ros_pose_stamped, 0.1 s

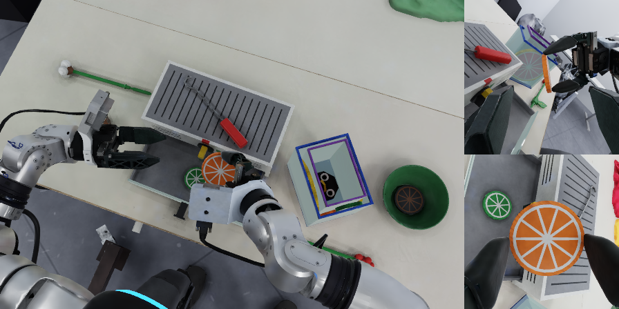R 268 52 146, 33 66 -67, 77 22 59, 61. L 254 163 166, 40 -92 -1, -68 -31 67, 62. Camera 135 -28 827, 24 11 -96, 44 -90 0
right_pose: {position: {x: 0.2677, y: 0.0520, z: 0.1461}, orientation: {x: -0.476, y: -0.782, z: -0.402, w: 0.035}}
right_gripper: {position: 0.0610}
left_pose: {position: {x: 0.2544, y: 0.1632, z: 0.1656}, orientation: {x: 0.695, y: -0.150, z: 0.413, w: 0.569}}
left_gripper: {position: 0.0622}

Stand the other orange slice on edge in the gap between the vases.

right_pose: {position: {x: 0.2725, y: 0.0537, z: 0.1549}, orientation: {x: -0.452, y: -0.788, z: -0.418, w: 0.014}}
right_gripper: {position: 0.0548}
left_pose: {position: {x: 0.2546, y: 0.1485, z: 0.1634}, orientation: {x: 0.695, y: -0.143, z: 0.404, w: 0.578}}
left_gripper: {position: 0.0510}
